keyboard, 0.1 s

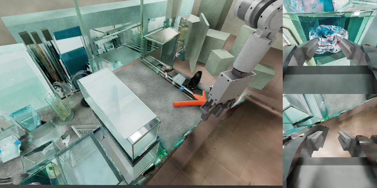R 270 433 295, 0 100 0, 94 0 34, 41. L -607 770 84, 23 97 -7, 75 -13 65, 56. Base. Camera 1069, 1 73 68, 100 -1 0

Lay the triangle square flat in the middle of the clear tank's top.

R> x1 L> r15 w12
